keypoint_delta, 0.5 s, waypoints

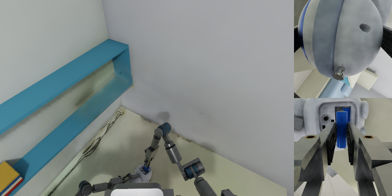R 2 1164 414, -20 96 -21, 67 29 68, 13. L -73 1233 335, 81 51 30, 38 -84 40, 88. Camera 1299, 0 73 69, 100 0 0

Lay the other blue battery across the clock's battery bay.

R491519494508504509491497491 L500502499485535482515466514
